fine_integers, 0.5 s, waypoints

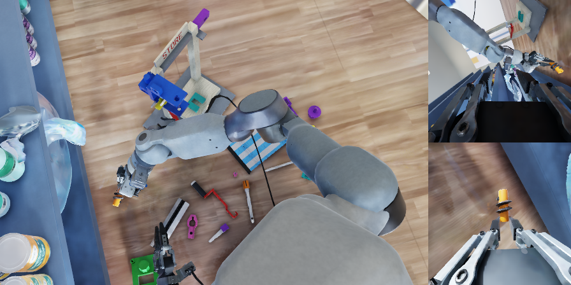R 499 88 62, 17 50 -85, 82 41 40, 20. L 281 86 294, 81 -58 -6, 16 33 -93, 51. Camera 116 44 1433, 19 -20 -96, -72 -69 0
49886,8848,6238,-14420,-25456,-8164,1974,28102,8577,29404,-5244,17464,-13561,5085

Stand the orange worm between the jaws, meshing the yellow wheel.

46099,9252,11620,-16979,-20869,-8879,0,32159,11066,22198,-4019,17819,-9563,5082
